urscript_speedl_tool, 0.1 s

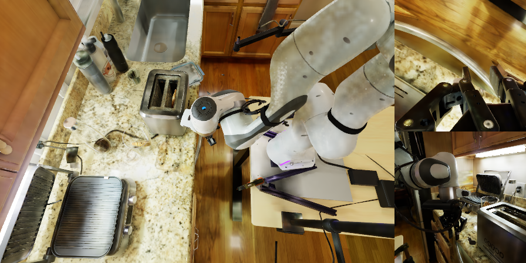R 42 773 330, 7 98 20, 45 14 -88, 30. Camera 859, 0 91 40, 100 0 0

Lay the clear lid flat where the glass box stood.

speedl(in_tool([0.058, -0.132, -0.016, -0.09, -0.04, 0.05]), a=5)
rq_move(167)
